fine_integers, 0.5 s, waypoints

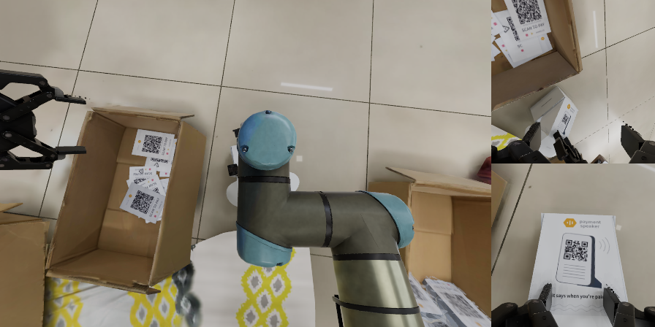R 608 -75 172, 0 1 -100, 23 -97 -1, 60. L 658 245 385, 22 -58 -78, 85 -28 45, 87. Camera 548 -55 711, 14 1 -99, 2 -100 -1
60778,-7530,17250,-31149,-3658,28,6000,65798,24544,38518,20913,13258,-1792,8720

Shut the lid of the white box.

59437,-7811,15355,-31156,-3664,42,5980,65803,24542,38488,20905,13264,-1785,8730
